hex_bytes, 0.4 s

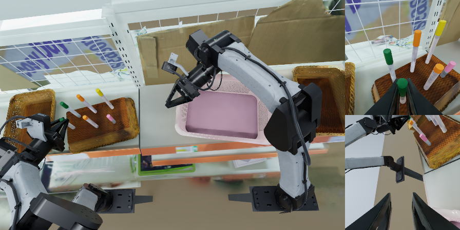R -49 543 267, -78 39 -49, -3 76 65, 33. L -413 597 233, 26 37 89, 96 1 -28, 13. Camera 760, -7 92 38, 100 7 0

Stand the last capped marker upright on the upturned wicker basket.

800800800800800800A7877F7F483280480F80DFFF
